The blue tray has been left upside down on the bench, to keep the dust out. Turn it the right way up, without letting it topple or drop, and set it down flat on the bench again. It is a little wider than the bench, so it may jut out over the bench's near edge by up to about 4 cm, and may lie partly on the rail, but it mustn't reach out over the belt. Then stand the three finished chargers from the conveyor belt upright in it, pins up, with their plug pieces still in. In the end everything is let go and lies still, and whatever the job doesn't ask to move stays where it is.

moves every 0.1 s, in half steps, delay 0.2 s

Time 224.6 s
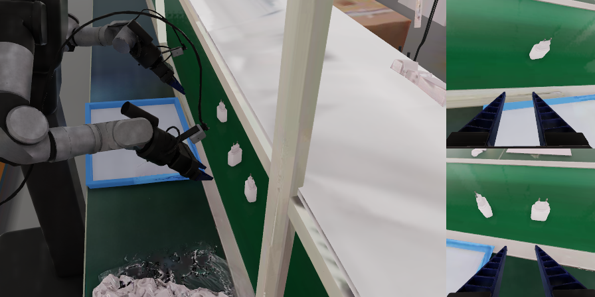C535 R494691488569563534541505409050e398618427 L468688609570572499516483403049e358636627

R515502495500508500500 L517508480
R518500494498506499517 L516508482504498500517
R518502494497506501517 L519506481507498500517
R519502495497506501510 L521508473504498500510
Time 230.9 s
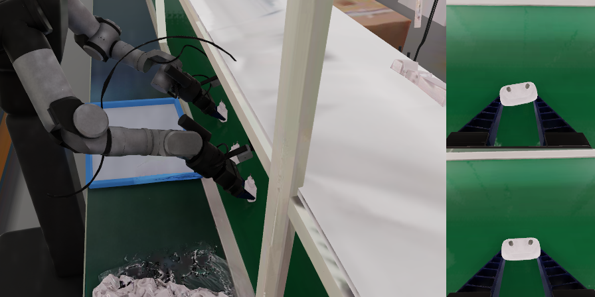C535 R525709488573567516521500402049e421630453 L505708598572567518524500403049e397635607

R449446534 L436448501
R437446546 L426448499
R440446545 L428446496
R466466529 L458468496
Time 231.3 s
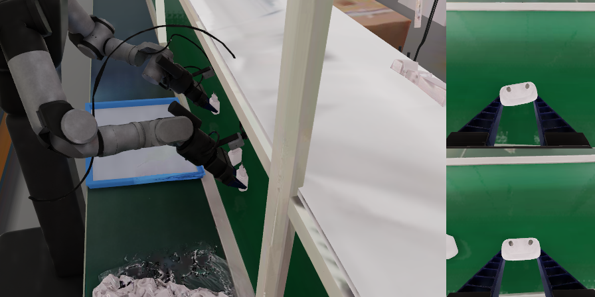C535 R517700492572567515520500402049e416630448 L496699599572567519525501403049e390637614

R491488511 L490488496
hold
hold
hold
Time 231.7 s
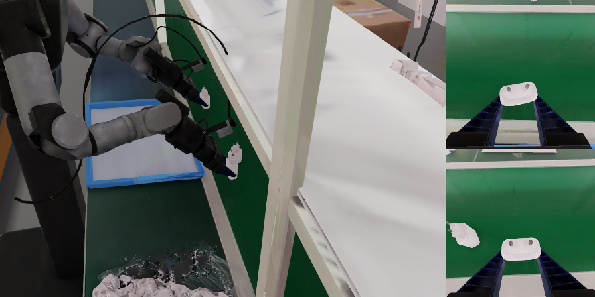C535 R511695496573567516521500402049e411632447 L488694598572567518524500403049e383638618

R490498505 L492500502
R481500512500498500490 L483500501500502500490
R474502519500496500490 L477502500
R474502519500494500490 L477502500500504500490
R473502521 L475502499
R474502519 L475502499500504500490
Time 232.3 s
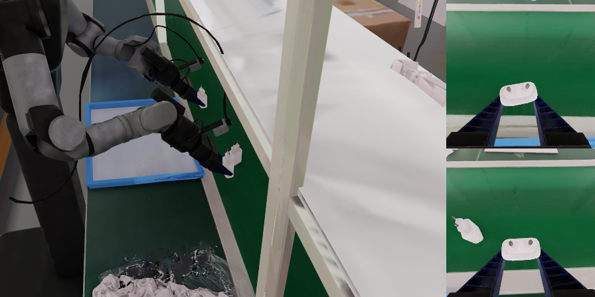C535 R508695498573567516522500403049e409632446 L485694599572567517523500403049e380638620

R471502520500496500490 L476502497500506500490
R472502518 L478502501
R475502518499496502490 L478502498
R474502519502496501490 L476504497500504500490
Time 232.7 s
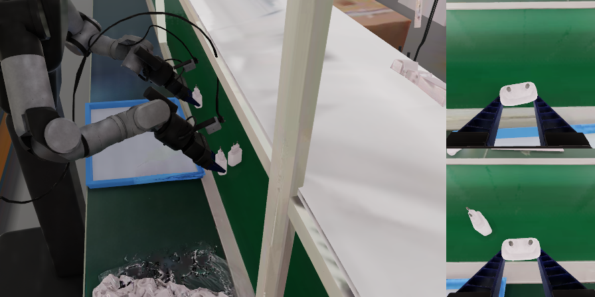C535 R503695502572567518525500403049e406634446 L481694599573567515520500402049e376638623

R474500519502496501490 L475504499
R472502518500496500490 L475502499500504500490
R473500521 L476502497500506500490
R471504520502496501490 L477502500
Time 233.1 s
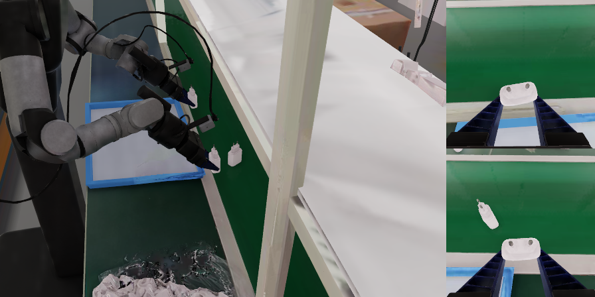C535 R498695505572567520527500404049e404634446 L476694599573567514518500402049e372637625

R473502521 L475502499500504500490
R475502518500496500490 L478502498
R474502519500496500490 L478504498500504500490
R474502519499496502490 L476502497500506500490
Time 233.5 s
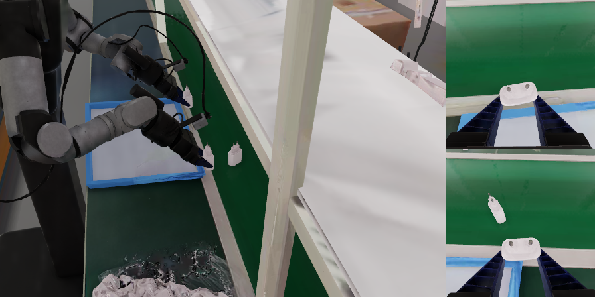C535 R493695508571567521529500404049e401636447 L472694599574566512516500401049e367637627

R473502521499496502490 L475502499
R474500519500494500490 L476502497502504501490e476500502
R472502518 L476502497
R472502518 L478500501500504500490
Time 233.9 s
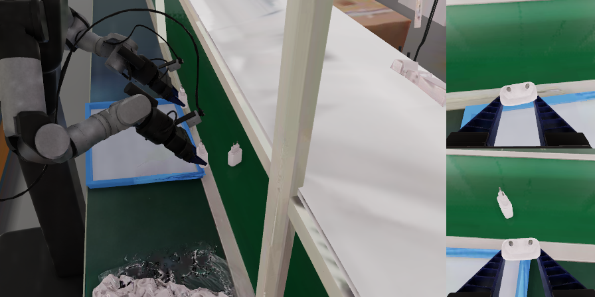C535 R488695511571567523531500405049e398637447 L467695599574567510513500401049e363636629

R471502520502496501490 L478500501
R474502519 L478502501500504500490
R475502518500496500490 L479502499
R474502519 L478504501
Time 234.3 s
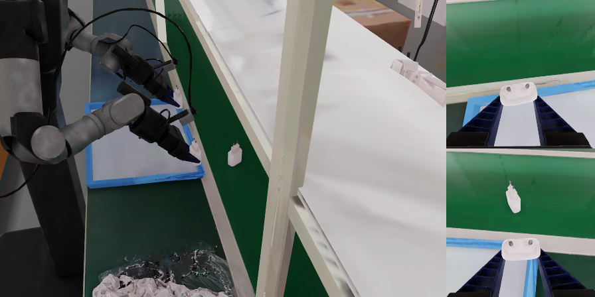C535 R483696515570567525533500406049e395637448 L463695599574567508510501401049e359635630

R471504520500496500490 L478506498500504500490
R471502520500494500490 L476506497
R471504520 L477506500499504502490
R474502519500496500490 L476506497
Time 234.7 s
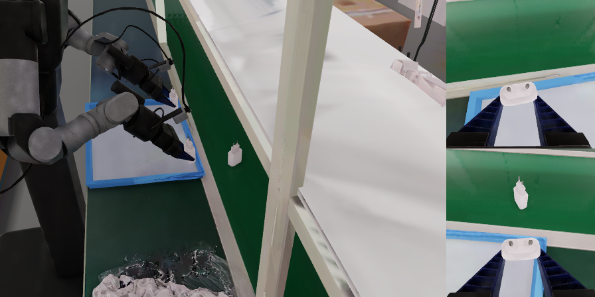C535 R478696518570567526535500406049e392638449 L459695600574567507508501400049e355633631

R471504520 L477506500500502500490e474496500
R476502516502496501490 L480504497
R479508515 L483508501
R484514511 L488510500
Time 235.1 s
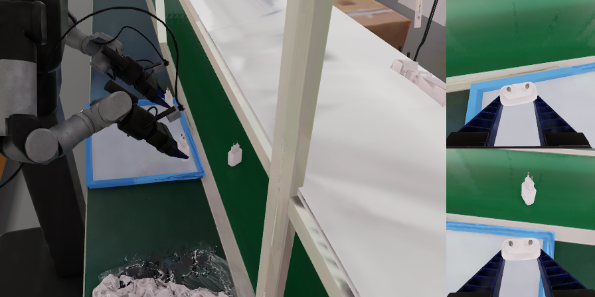C535 R473696521569567528537500407049e389639450 L454697600574567505506500400049e351632632

R484518511 L488514500500502500490
R485516509 L488514500
R487514511 L488514500
R488512509 L488512500
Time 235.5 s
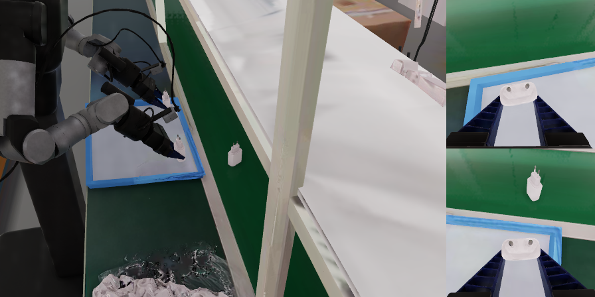C535 R470699523569567529538500408049e387640451 L452698600575566504506500400049e348632632

R488512509 L489510498
R489512507 L489510498
R489510507 L492510498
R491508506 L492510498
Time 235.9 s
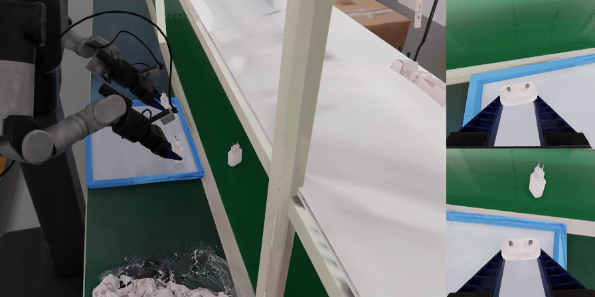C535 R468701524569567529538500408049e385640452 L450700600575566505505501400049e347632631

R491508506 L492508498
R491508506 L492508498
R491508506499498502490 L492508498
R491508506 L492508498
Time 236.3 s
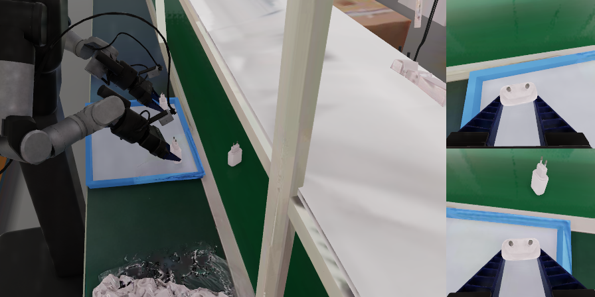C535 R467702525569567529538500408049e384641453 L449701600575567505505501400049e346632631

R491508506 L492510498
R493506507 L495508497
R494510506 L495508497
R496510502 L495510497
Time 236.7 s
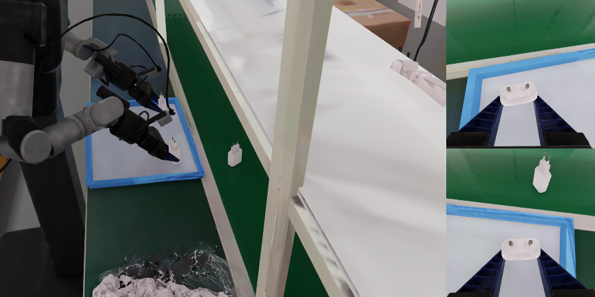C535 R466703526568567529539500408049e383641454 L448703600575567505505501400049e345632631

R496512502 L495512497
R496510502 L497512498
R496506502500500500530 L498506496499500502529
R496502502500500500530 L498504496499500502529
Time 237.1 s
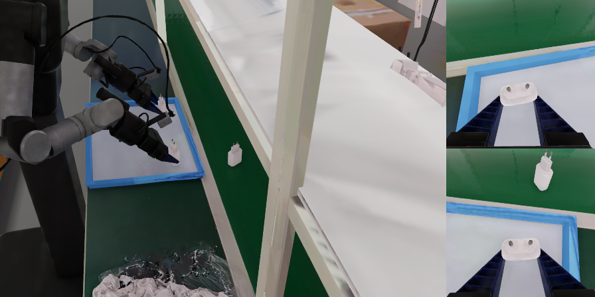C535 R465705526568567529539500408049e383641454 L448704600575567505505501400049e345632630

R498502503500498500520 L499502497500500500520
R498502503
hold
L497502498
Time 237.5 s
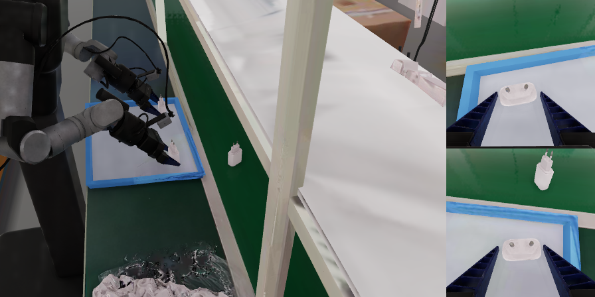C535 R465705527568567529539500408077e382641455 L448705600574567505506501400076e345633630

hold
hold
hold
hold
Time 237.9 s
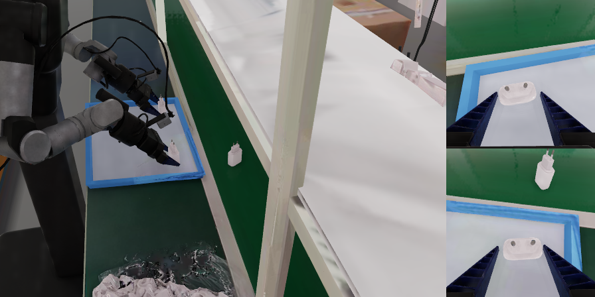C535 R465706527568567529539500408077e383641455 L447705600574567505506501400077e345632630

hold
R511458505 L512458500
R523416509 L525416501
R546388521 L551388501
R556392523 L562390503
R549434511502498497495 L544420508500502496523
R536478499504494498495 L518454516500502496523
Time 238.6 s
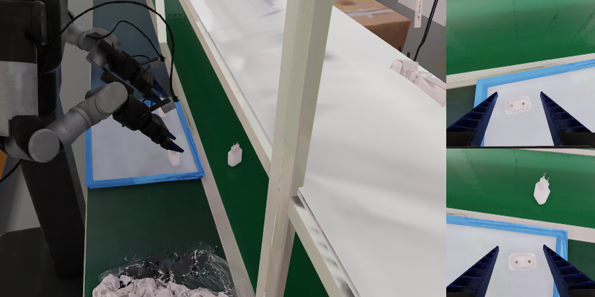C535 R470691529567568529540499408077e389641454 L453690600573568504506500400077e350630635

R525506485500492500500 L500476519500500500512e494488510
R528504484498492499500 L502472520e494488510
R525506485500492500500 L502472520
R527506486501492498500 L502472520
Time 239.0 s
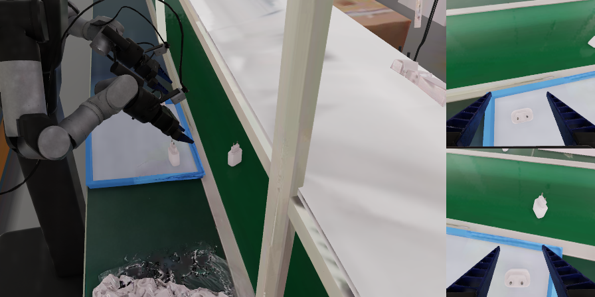C535 R477686529566567533544500410073e396640453 L456681602574567504505500400099e354626639

R528506484498492499500 L500472519
R522504487 L502478515
R524502487501494498494 L500480516
R523506489500490500494 L494480517
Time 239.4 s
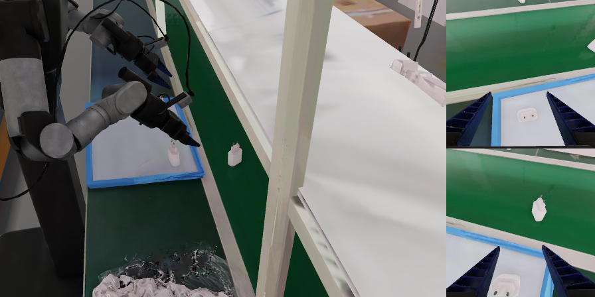C535 R482687527564567537550500413073e400637449 L456676606574567504505500400099e353623642

R530508481498492499500 L494478522
R529506487501492498500 L493478519
R528506484500492500500 L495476520
R528506484498492499500 L494478517
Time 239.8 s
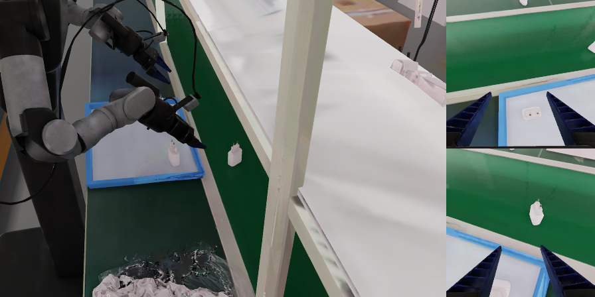C535 R486689525561567542556501417068e404633445 L455672609574567504505500400099e352619645

R527504486498492499500 L496480518
R518504490 L496486514
R517504492500496500493 L500490507
R516506493500494500493 L499496502
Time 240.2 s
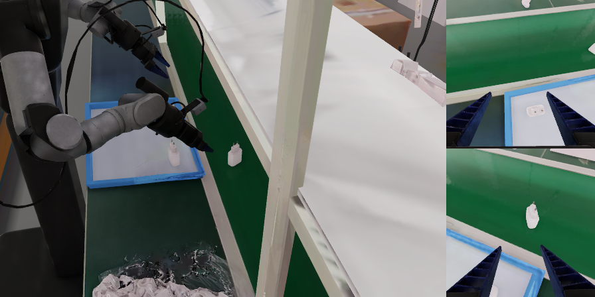C535 R491690522559567545561500420068e409630442 L454669613574567504505500400099e350614648

R518506490500494500500
R514504492500494500500
R514504492 L502496501
R513504494500496500500 L502496501
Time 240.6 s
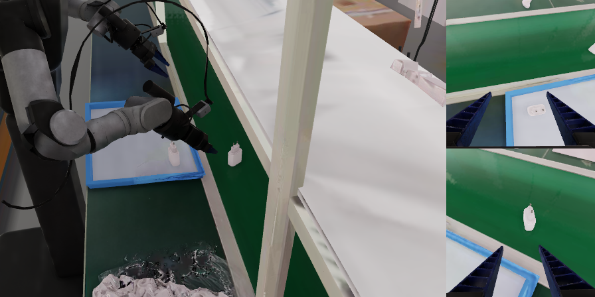C535 R494691521557567548564501423062e412627441 L453668613574567504505500400099e350613648

R510504495
R511502493498496499500
R507502497
R509502496
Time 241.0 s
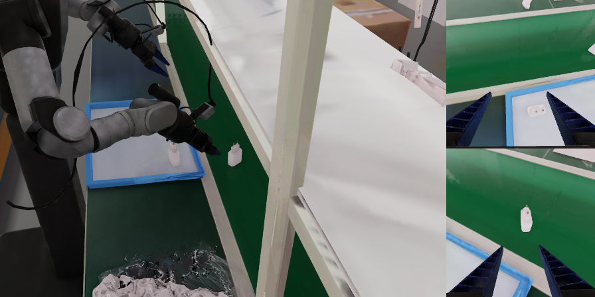C535 R497692520555567549566500425062e415625440 L453668613574567504505500400099e350613648

R508504495500496500500
R509502496
R509504494
R507502497500496500500
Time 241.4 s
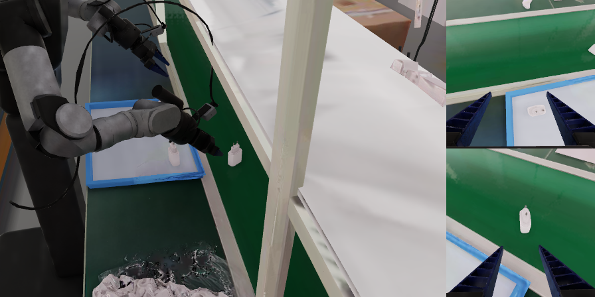C535 R498692519554567550568500427062e416623440 L453668613574567504505500400099e350613648

R508502495
R510502495500498500500
R509504496500496500500
R508502495
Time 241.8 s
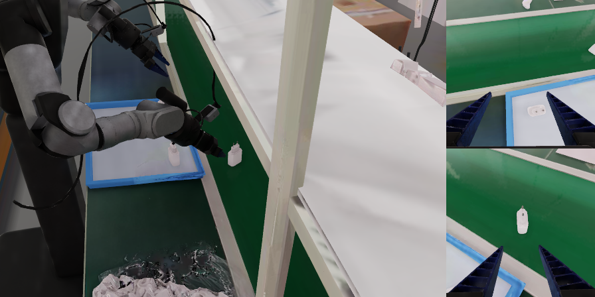C535 R500693518553567552570500428062e418622439 L453668613574567504505500400099e350613648

R504500498
hold
hold
hold
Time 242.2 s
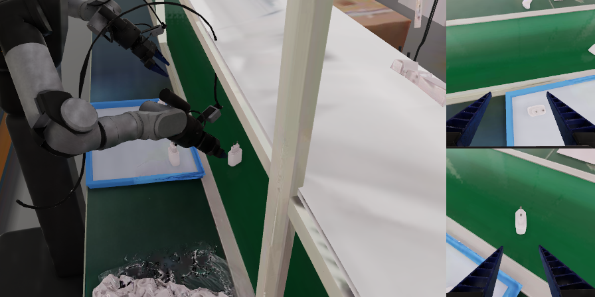C535 R501693517553567552571500429062e420621440 L453668613574567504505500400099e350613648

R507508507
R513516513
R515518518
R516518517
R517518518
R517518518
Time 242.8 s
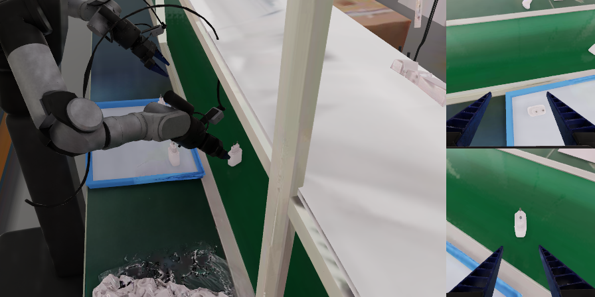C535 R504696520553567552571500429062e421622443 L453668613574567504505500400099e350613648

R516518517
R516518517
R516520517
R516520517
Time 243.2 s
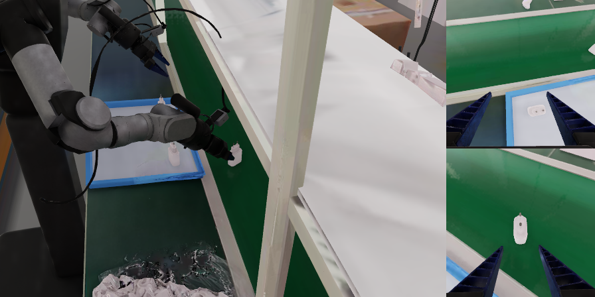C535 R507699523553567552571500429062e424624448 L453668613574567504505500400099e350613648

R515520514
R514520516
R510514511
R510514511
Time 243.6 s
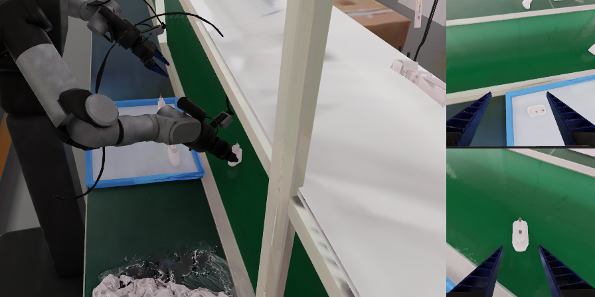C535 R510703526553567552571500429062e427625453 L453668613574567504505500400099e350613648

R512516515
R513520517
R510514511
R507510507
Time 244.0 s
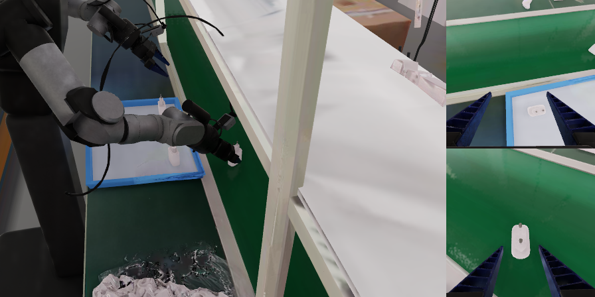C535 R513707529553567552571500429062e429626458 L453668613574567504505500400099e350613648

R508510510
R505508508502500501460
R501502503500500500460
R500500500500500500469
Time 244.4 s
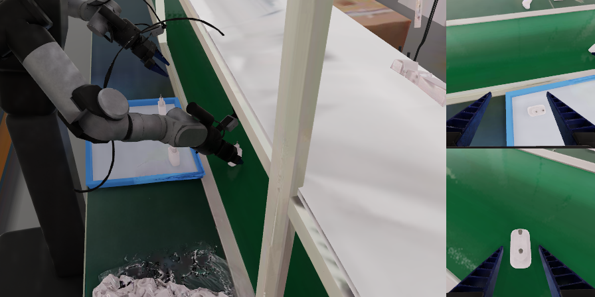C535 R514709530553567552571500429055e431626461 L453668613574567504505500400099e350613648

R499500502502500501488
R500500500500500500492
R500500500500500500492
R497500501500500500492
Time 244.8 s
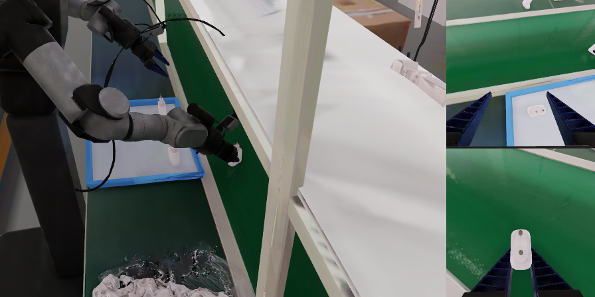C535 R515709531552567553571500429026e431626462 L453668613574567504505500400099e350613648

R495486504
R492470505
R470452519
R444446531
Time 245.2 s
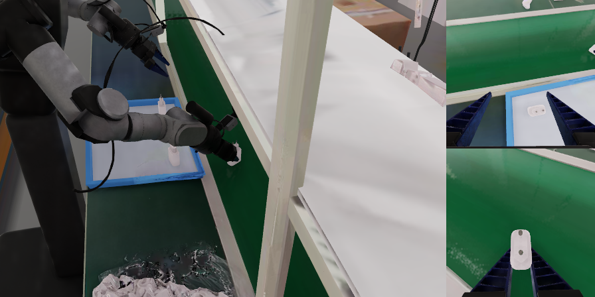C535 R514707531552567552571500429026e430626460 L453668613574567504505500400099e350613648

R432444543
R434444539
R462464524
R488486512
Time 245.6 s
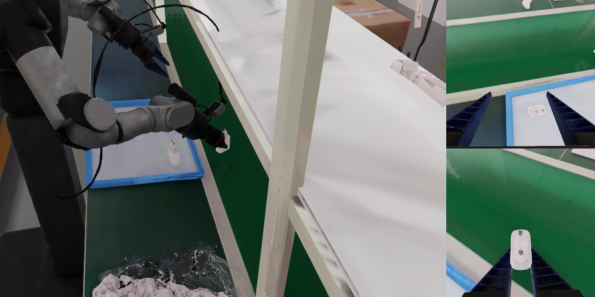C535 R503697536552568552571499429026e424629455 L453668613574567504505500400099e350613648

hold
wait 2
R490500505
R479500511
R472500516
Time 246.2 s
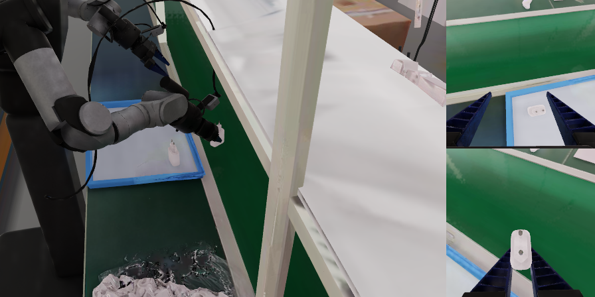C535 R500694538553567552571500429026e422630454 L453668613574567504505500400099e350613648

R473500517
R473500517502502501490
R473500514
R475500515
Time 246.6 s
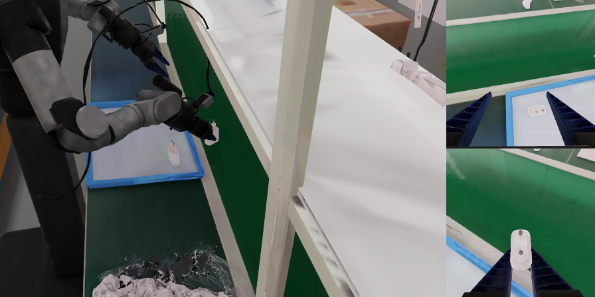C535 R495695541553567552570500429026e419632455 L453668613574567504505500400099e350613648

R485500509
R482500510
R476500513
R471500517
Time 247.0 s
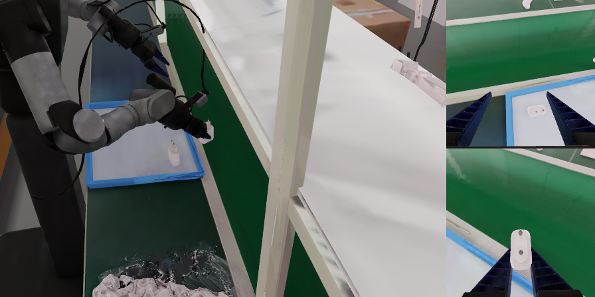C535 R491695543553567552570500429026e416634456 L453668613574567504505500400099e350613648

R471500517
R472502516
R471502517
R470502515500502500490
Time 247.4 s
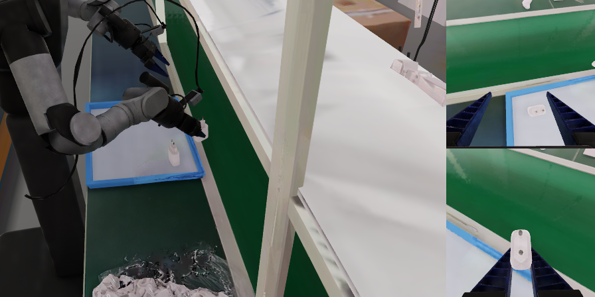C535 R486695546553567552570500428026e413636457 L453668613574567504505500400099e350613648

R479500511
R479502511
R478500513
R471502517
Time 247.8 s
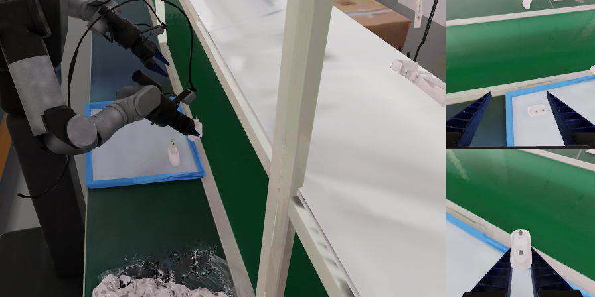C535 R481695548554567551569500428026e410638459 L453668613574567504505500400099e350613648

R471500517
R470502515
R472502516
R472502516
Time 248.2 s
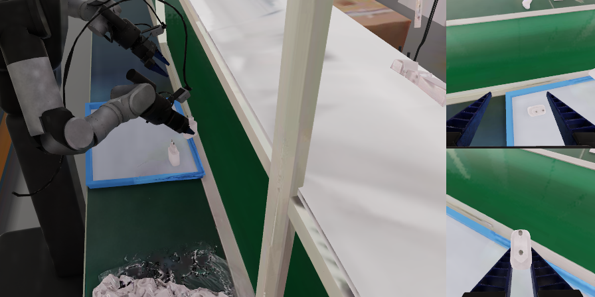C535 R476695551554567551569500428026e407640460 L453668613574567504505500400099e350613648

R481500512
R479502511
R477502511
R469504516500502500490
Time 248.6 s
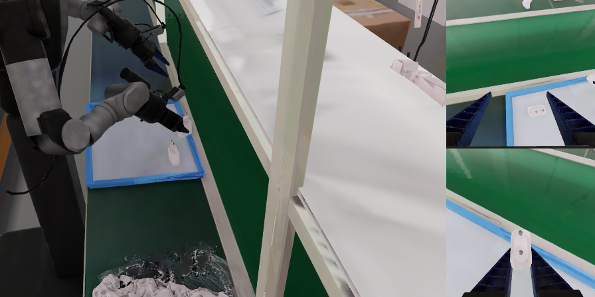C535 R472695553554567551569500428026e403642462 L453668613574567504505500400099e350613648

R472504516
R469504516
R472504516
R472504516
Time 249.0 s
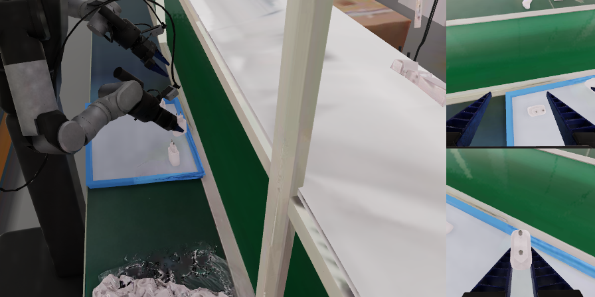C535 R467696556555567550568499427026e399643464 L453668613574567504505500400099e350613648

R478508513
R482512510
R484516507
R484516507e503500499
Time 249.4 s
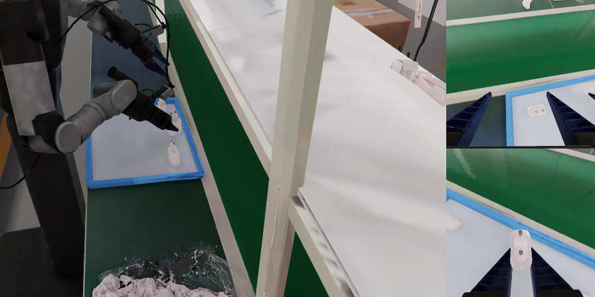C535 R463697558555567551568499427026e396644466 L453668613574567504505500400099e350613648

R487514506e507498500
R491510506
R491510504
R490508505
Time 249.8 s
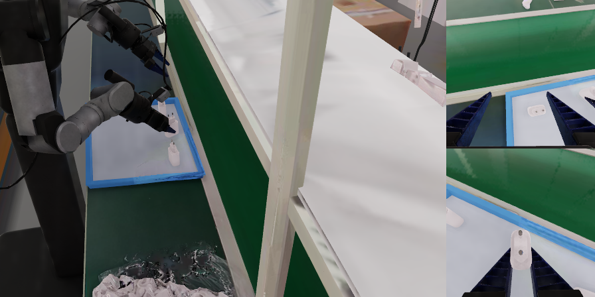C535 R460700560555567551568500427026e396645466 L453668613574567504505500400099e350613648

R490510505
R492508505
R491508504
R490508505e508498498
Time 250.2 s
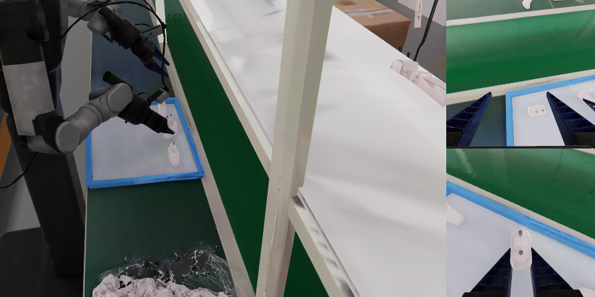C535 R459701560555567551568499427026e395645467 L453668613574567504505500400099e350613648

R490508505e511498497
R495508504
R495508501
R496508502
